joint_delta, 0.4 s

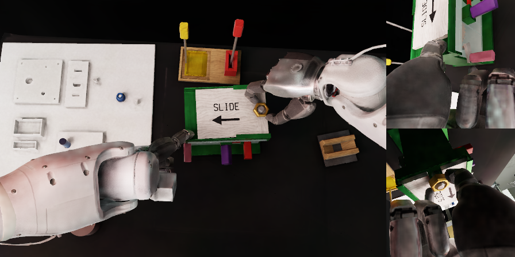R joints 111 -35 -41 81 -80 -2 22, 485 -93 164, -17 23 -96, -80 -60 0, 32, tips -45 -77 198, -40 -114 197, -20 -78 101, 0 -78 92, 18 -85 81. L joints 115 -41 -47 111 53 -41 -12, 419 69 121, 32 -83 -46, -17 42 -89, 58, tips -56 66 198, -53 134 198, -20 76 99, 0 77 93, 18 84 83. Camera 248 51 965, 24 0 -97, 0 -100 0

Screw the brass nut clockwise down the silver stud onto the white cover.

R483538499425466482621501m500500500 L500500500500500500500502t500501500
